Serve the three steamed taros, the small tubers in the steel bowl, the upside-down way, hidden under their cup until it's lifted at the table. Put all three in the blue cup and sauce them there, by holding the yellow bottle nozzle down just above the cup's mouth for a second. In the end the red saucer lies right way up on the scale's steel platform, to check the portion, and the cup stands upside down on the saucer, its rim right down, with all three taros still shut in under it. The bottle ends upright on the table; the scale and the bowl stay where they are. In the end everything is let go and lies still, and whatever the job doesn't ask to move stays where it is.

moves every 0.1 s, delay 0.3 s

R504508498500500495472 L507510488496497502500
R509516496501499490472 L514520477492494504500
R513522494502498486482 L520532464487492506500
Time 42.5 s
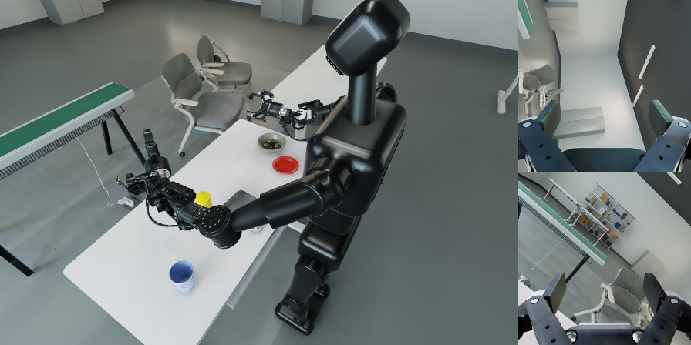C545 R488681551407493536532435569088e599657505 L406648440459483590509401486088e480645342

R514525494502498484500 L523537456484490507500
R514526493502497482500 L527543450481489508500
R515526493503496480500 L529544448480489509500
R515524494504496479500 L529545447478489508500
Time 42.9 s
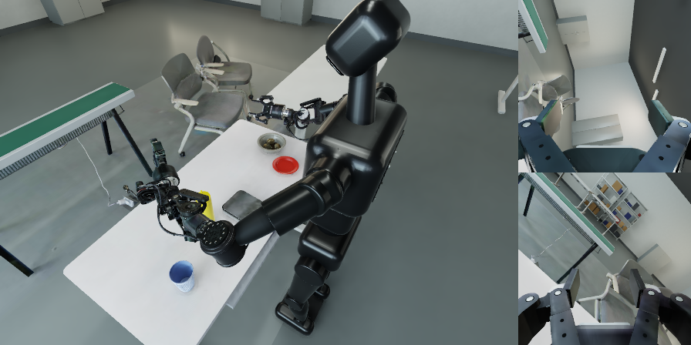C545 R492690549407510534518429568060e603654507 L414658428450493586519402503088e484643328

R514522495504495479500 L529545446478490508500
R512519495504495479500 L529543446477490508500
R511517496504495479500 L529544446477490508500
R509516495504494479500 L529542447477491508500e517493483
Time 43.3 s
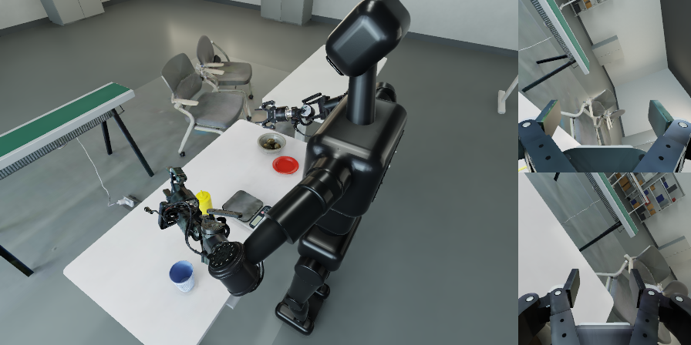C545 R498702546412537529491425566060e607648510 L425674408436509577530411535088e492638313

R509515496504494479500 L528544446475492507500e524504481
R509514496503493479500 L527545446475492507500
R508514497503493480500 L527548444474492506500
R509515498503494480500 L527553444474493504500
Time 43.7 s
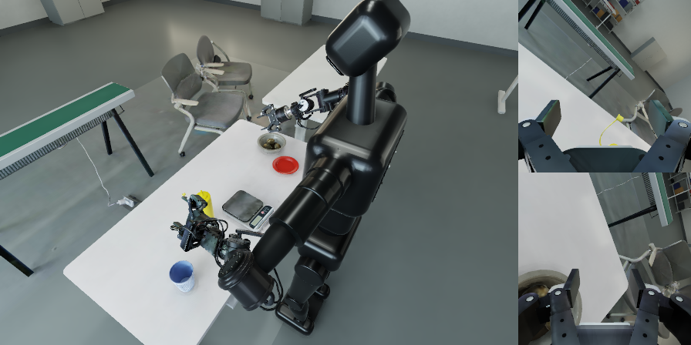C545 R504711544426562526462430560060e604642512 L436691387425523562535434567088e500635305

R508516495502494480500 L525551447474495504500
R507515496501494481500 L518554451475498503500
R506514496501494483500 L514556455476501502500
R505512496501495486500 L508553465481504501500e520524503
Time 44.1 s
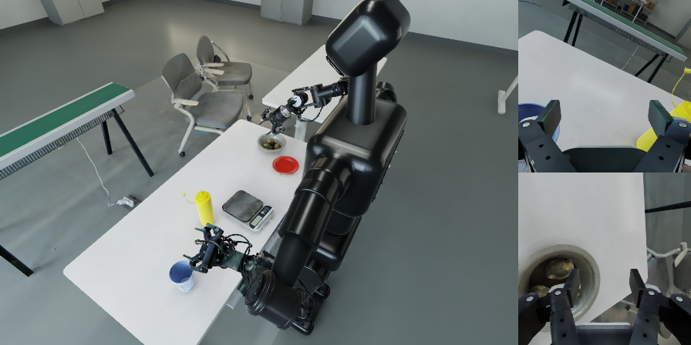C545 R509719542446582522436444553060e597638513 L446709365417535544534469589088e512641299

R505512495500496488500 L504548475486506501500e521527505
R504510497500497490500e478491497 L503540482492505500500
R503508497500498492500e479490497 L502533489495504499500
R500502501501498496500 L499516497
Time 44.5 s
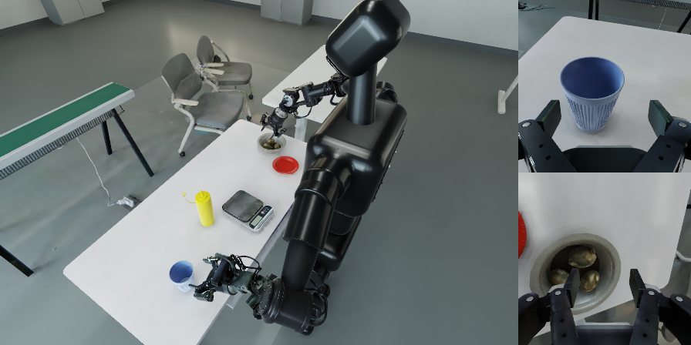C545 R513725540465592519422460547060e587637512 L449730351418544537540496592088e518649300

R498499500 L499505501e506506502
L500500502e506503500
L502501499
L502502499
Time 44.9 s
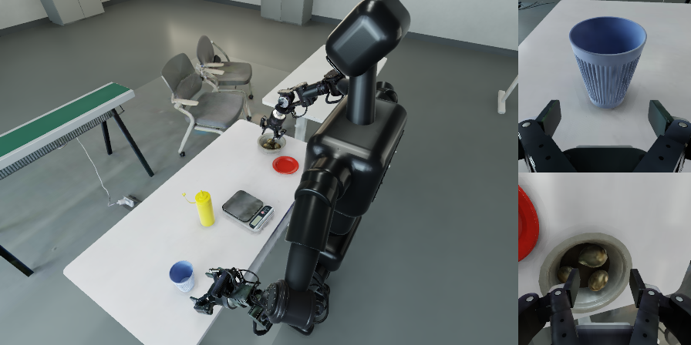C545 R514727539471594518418466545060e582635511 L449738348420546538543500590088e521654302

hold
hold
hold
hold
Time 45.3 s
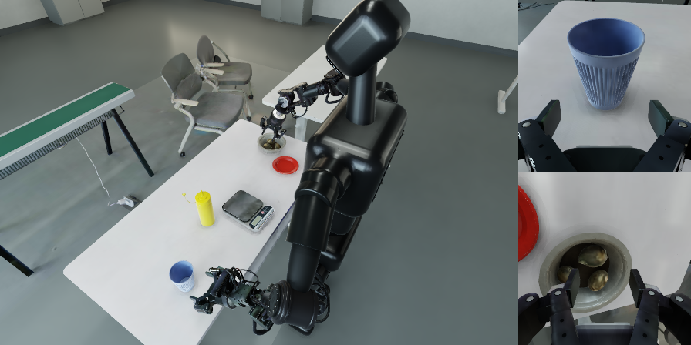C545 R513727539471594518418466545060e582636511 L449738348420546538543500590088e521655303

hold
R499511505498509503500 L495505503
R497522510496518506500 L489510505
R500527510496518506500 L485510509
R500526507496516505500 L485511509e504518513
R502524503498509503500 L485511510e506519514
R503522498499503501500 L485511508
R503520496e492508493 L484508510
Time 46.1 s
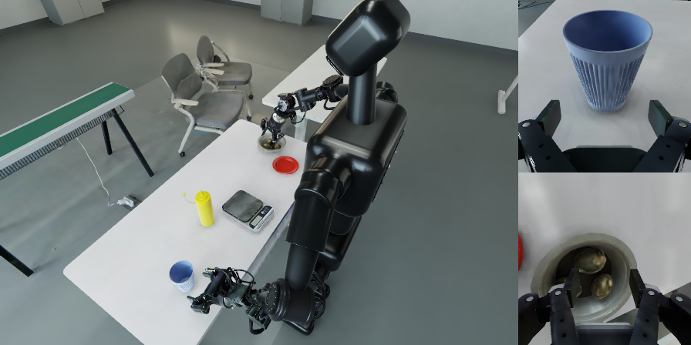C545 R512736544468592521435462566060e580642508 L444743350420547539544500590088e521660306

R503519497e491508492 L482505510
R503519498 L482504510
R503519497 L483504510
R503513497 L490502508e499508509
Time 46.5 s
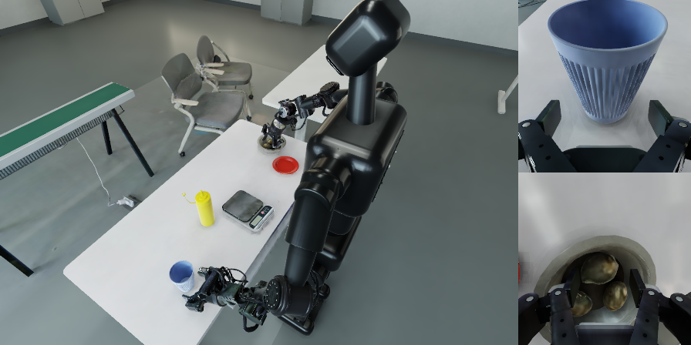C545 R513744543467592521437462568060e577648505 L438747353420547538543500590088e520665311

R501506498 L496500504e503505504
R501502499
hold
hold
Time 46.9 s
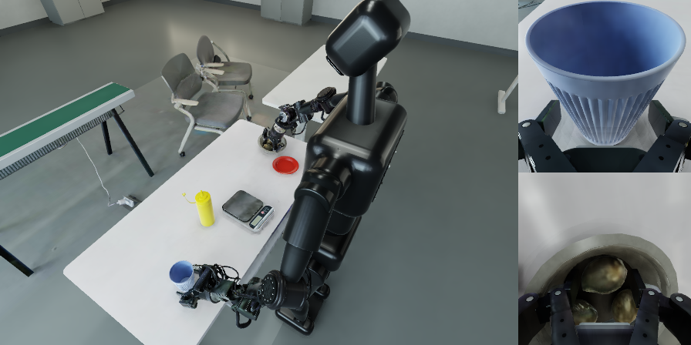C545 R514748543467592521437462568060e575651502 L434747356420546538543500590088e518668315

hold
hold
hold
hold
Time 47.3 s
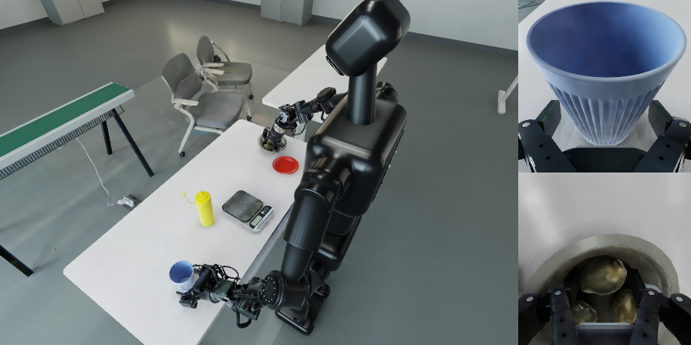C545 R514749542467592521437462568060e575651502 L434748355420546538543500590088e519668315

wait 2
R500500500500500500460 L500500500500500500460
R500500500500500500460 L500500500500500500460
R500500501500500500460 L500500500500500500460
R500500501500500500460 L500500500500500500460
R500500501500500500460 L500500500500500500460
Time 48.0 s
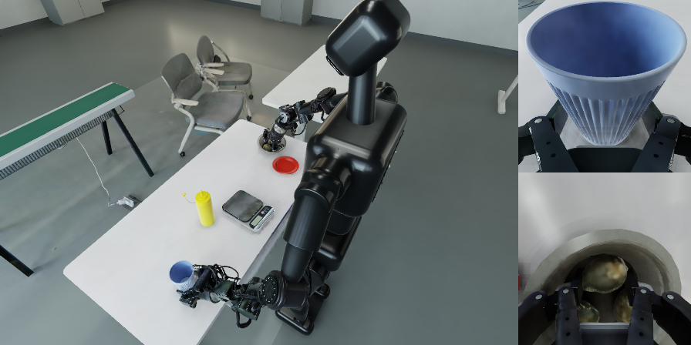C545 R514749542467592521437462568049e575651502 L434748355420546538543500590065e519668315

L500500500500500500460
hold
hold
hold
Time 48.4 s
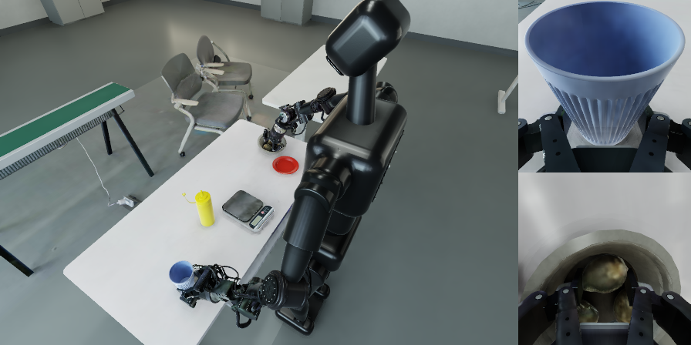C545 R514749542467592521437462568049e576651502 L434748355420546538543500590065e519668315

hold
R499485501 L500489500
R499470502 L500478501499501499490
R497459502498501502490 L503468504496506498490
R497457501495502504490 L506465507492511496490
R496452487490503507490 L513464517489518497490
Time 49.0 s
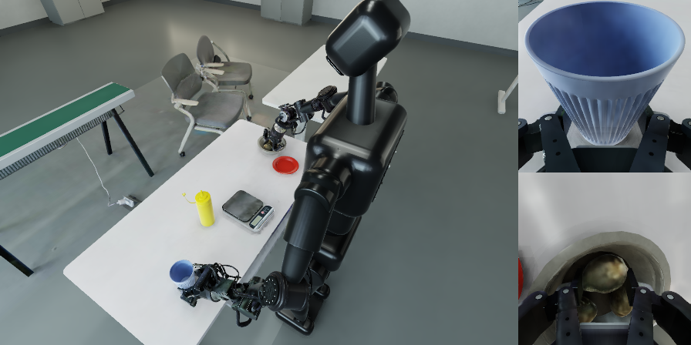C545 R514744542468593520436463568049e578647505 L435744356421547539543499590065e518664312

R497449475486505509490 L518463526487522500490
R497450461485505509490 L523468535486524503490
R497453454486505508490e529470510 L527473541485524505490
R496457446487504507490e523474506 L527476545486524506490
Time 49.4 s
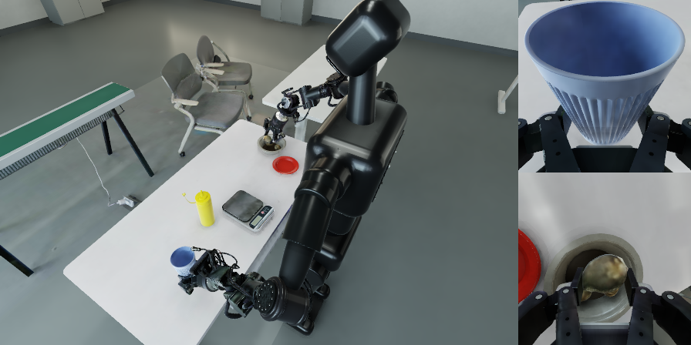C545 R513726535461592508443469576049e588636512 L440731364433557548563509577065e515651303

R497461445489504506490 L527477548487525508490
R495465441488504506490 L527481548486524509490
R495468439488504505490 L527482550487524510490e474496515
R495472438489504505490e504493501 L527482553487525510490e470499521
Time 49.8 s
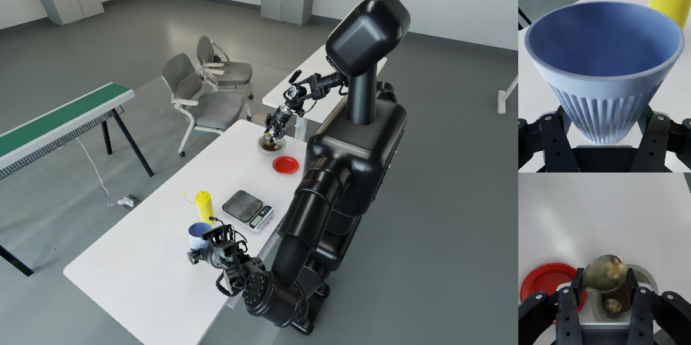C545 R512709513453588494451480585049e598627516 L452722381447564556584529546065e508643302

R494474436489503505490e498494500 L524481553487525511490
R493476436489503504490 L524482553489524510490
R491477435489503504490 L525484551489523510490
R491481432488503504490 L519484546490520510490
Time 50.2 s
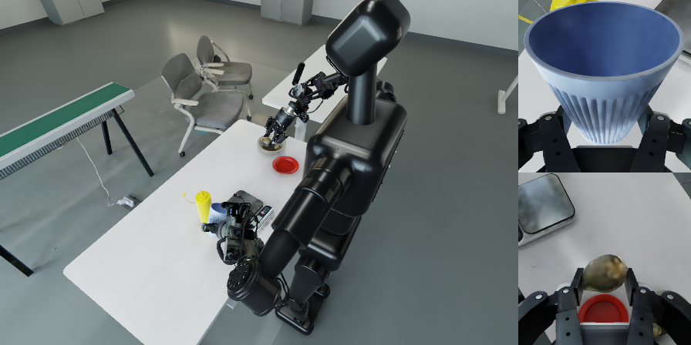C545 R511698488447583482459493591049e600626516 L464718399458571556588546507065e497642310

R490483430487503504490e472507496 L517484543492518508490
R487488431485503504490e466507494 L514488533494514506490
R485490435486503504490 L512491527495511505490
R483497444486504504490 L507495515497506503490
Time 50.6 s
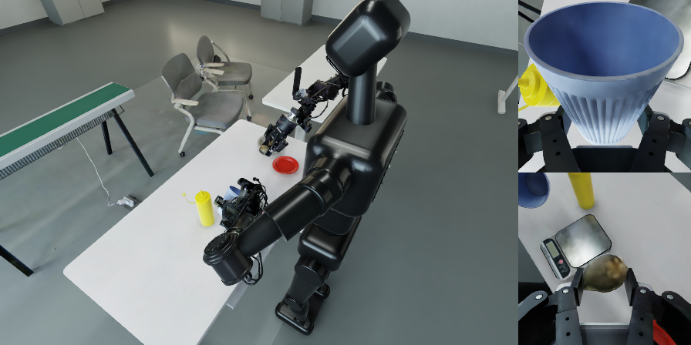C545 R507690460441575471465508593049e593631514 L473715416466577554580554474065e485640324

R483503451485503503490 L502496507e492488512
R482511468489503502490e479517487 Le493485508
R482515480493502501490e481511489 L497496502
R482515487 L497497502
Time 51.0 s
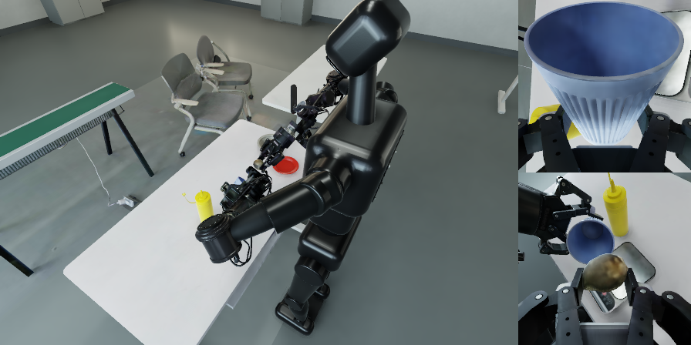C545 R500688437435565460469525592049e581637510 L477713422469579553576555464065e480639334

R481514488
R483515488 Le495487507
R483514489 Le494484509
R490508494 L497496502
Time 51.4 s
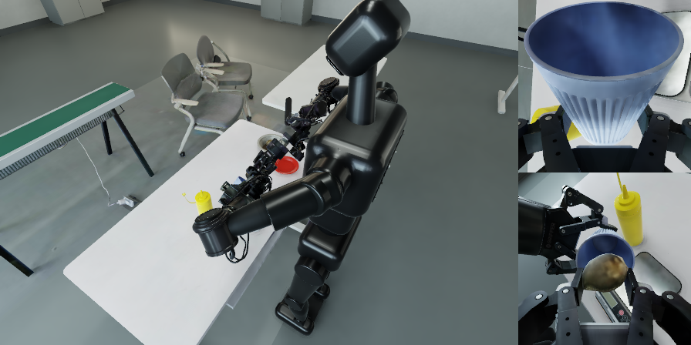C545 R493695431434562458471531591049e574643505 L476712423468578554575556464065e478635336

R497502498
hold
hold
hold
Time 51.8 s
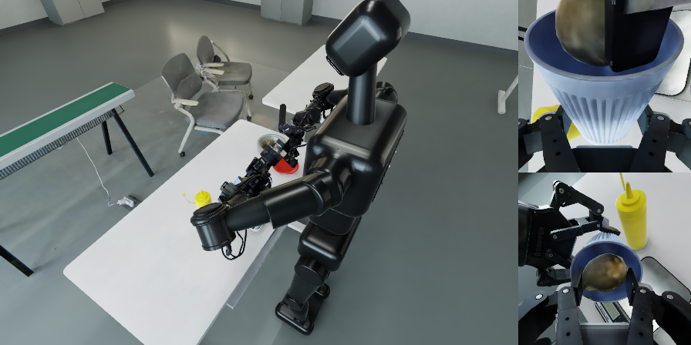C545 R489698428434562458471531591049e570646502 L476712422468578554574556464065e477633337

hold
hold
hold
hold
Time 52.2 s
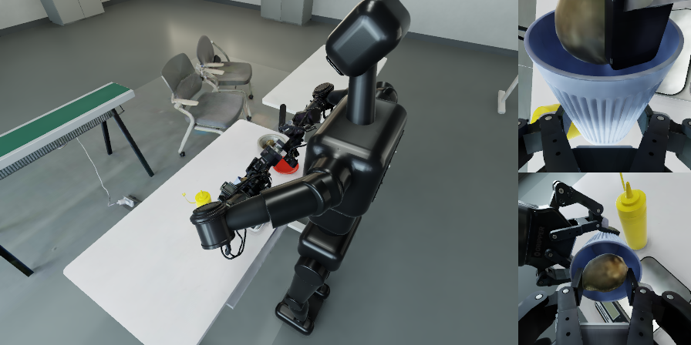C545 R489698428434562458471531591049e571646502 L476712422468578554575556464065e477632337

R500500500500500500514
R500500500500500500507
R500500500500500500505
hold
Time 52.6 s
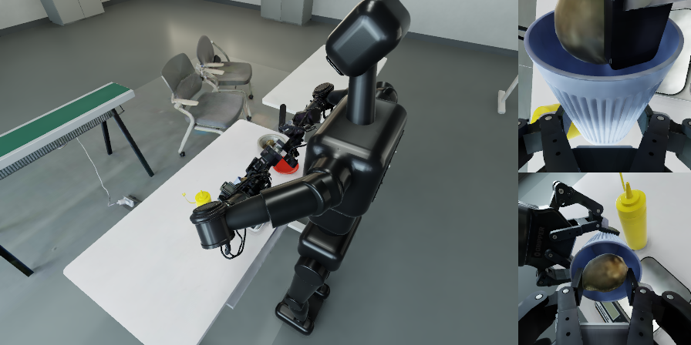C545 R489698428434562458471531591049e571646502 L476712422468578554575556464065e477632338

hold
hold
R509491506
R519483512
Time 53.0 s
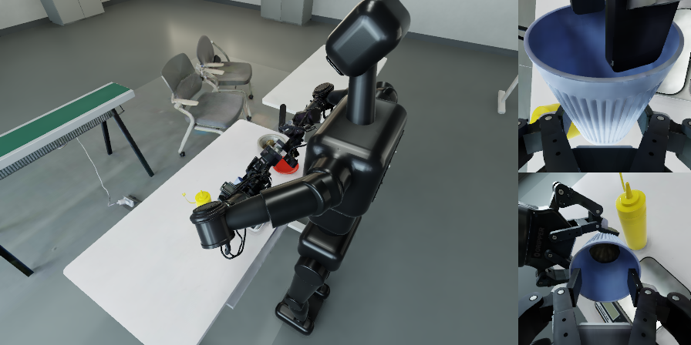C545 R489698428434562458471531591056e571645502 L476712422468578554575556464065e477632338

R524481521506498498500
R526484526511496496500
R525490541519489496500
R527498554525484496500
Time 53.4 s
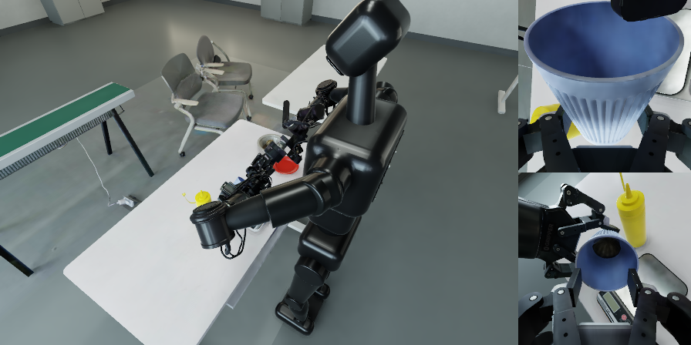C545 R496694432436564458470529591056e575640506 L476712422468578554575556464065e477632338

R523507566530481496500e517445512
R521513568531479496500e512448505
R515517573532478497500
R514520571531477496500
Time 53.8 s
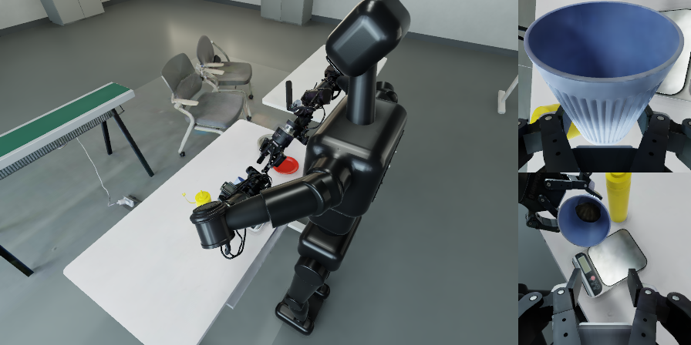C545 R507694450449580468450503586056e581626512 L476712422468578554575556464065e477632338

R514524570530477495500
R512524569529477494500e489474491
R511526567529477493500e481479489
R509526567530476493500
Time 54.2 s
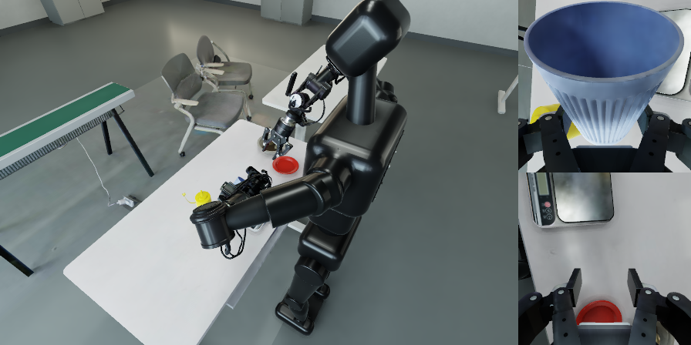C545 R514703480460591492423471557056e582612512 L476712422468578554575556464065e477632338

R509527565529477491500
R509529565529478490500
R508530562528479489500
R509532561528480487500
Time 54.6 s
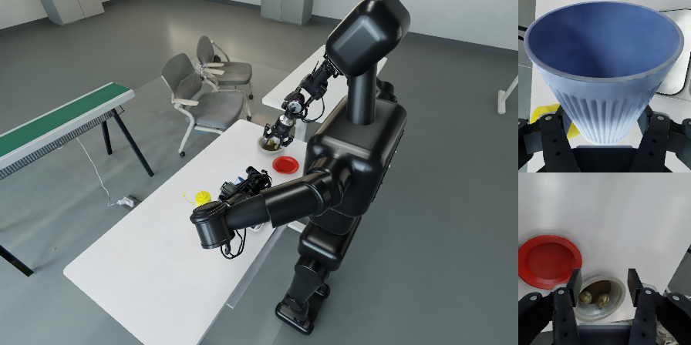C545 R518714508468593520407465512056e575608508 L476712422468578554575556464065e477632338

R507529554525483488500
R506526547522486489500
R505520535517490491500
R504516526513492493500
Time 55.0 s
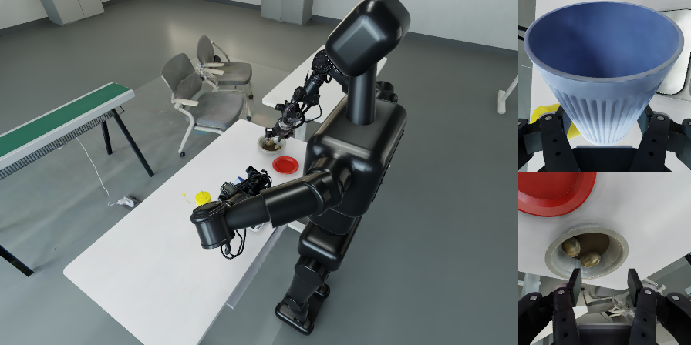C545 R520725534472584547405484474056e565615503 L476712422468578554575556464065e477632338

R501509514507496496500
R501503504
hold
hold
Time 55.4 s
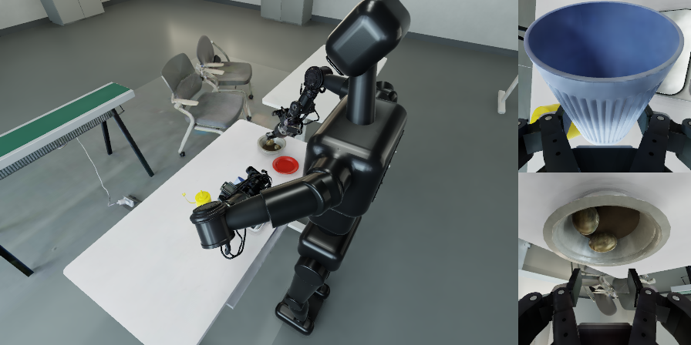C545 R522732545474576560408500461056e560624500 L476712422468578554575556464065e477632338

hold
R495513507
R491527514
R493530513
R495526510
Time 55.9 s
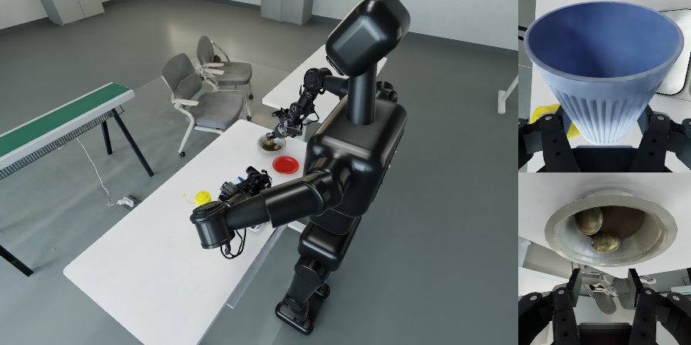C545 R521733547474575560408500461056e560629499 L476712422468578554575556464065e477632338

R495521509
R496520507
R495519507
R495520506
